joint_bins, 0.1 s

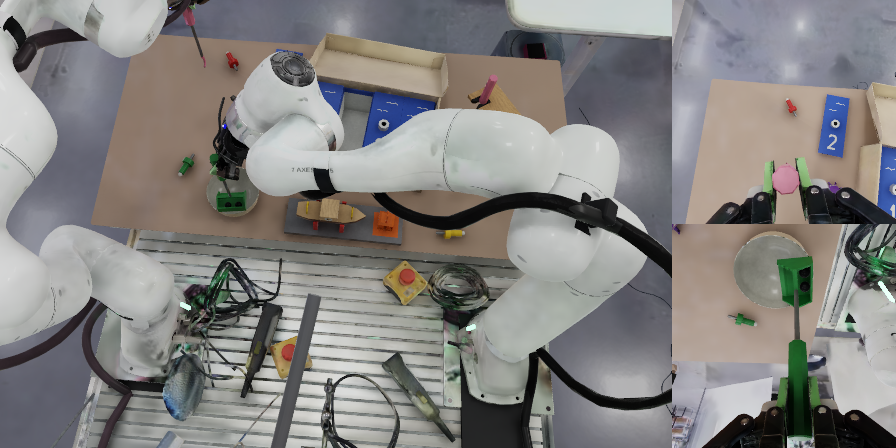R joints 36 5 32 -113 18 143 139, 230 236 238, -5 50 -87, -99 -14 -3, 19. L joints -20 -34 1 -128 22 124 -36, 490 312 396, 54 12 -84, 20 -98 -1, 19. Camera -248 -25 1162, 37 1 -93, 8 -100 1

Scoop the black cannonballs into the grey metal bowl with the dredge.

126 133 127 134 132 121 126 1 128 128 128 128 128 128 128 1
